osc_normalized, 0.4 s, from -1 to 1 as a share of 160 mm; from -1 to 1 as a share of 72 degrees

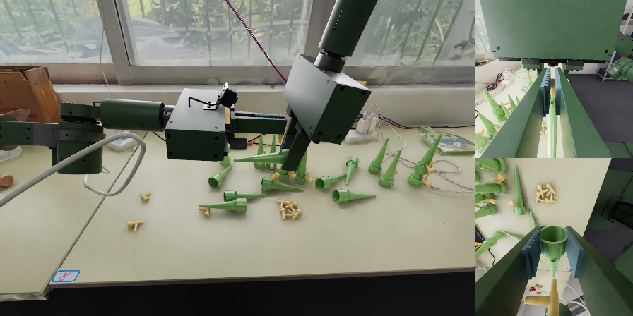R 453 -85 161, 2 23 -97, -100 -7 -3, 27. L 450 -58 225, 6 -99 -10, -100 -6 0, 6. Base. Head 0 35. Camera 131 -2 377, 83 1 -56, 1 -100 -1

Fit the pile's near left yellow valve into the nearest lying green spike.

[0.000, 0.000, 0.000, 0.000, 0.000, 0.000, 1.00, 0.012, -0.018, -0.052, 0.000, 0.005, 0.000, 0.94, 0.000, 0.000, 0.000, 0.000, 0.000]
